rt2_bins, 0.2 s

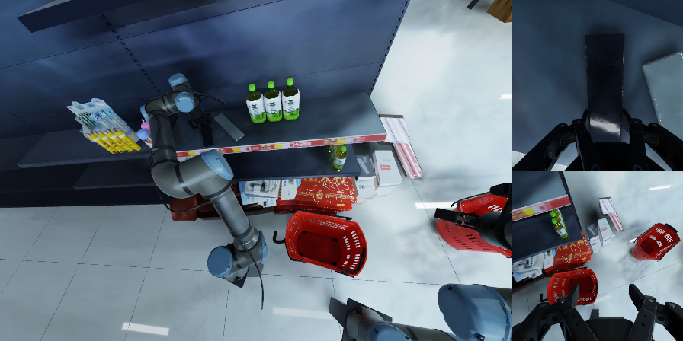R 373 -367 1023, 45 -1 -89, -1 -100 0, 88. L 587 698 917, -2 0 -100, 63 -78 -1, 60. Camera 71 4 1596, 42 35 -84, 38 -90 -19

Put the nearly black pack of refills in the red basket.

0 128 128 128 128 128 128 0 129 129 128 128 128 128 139
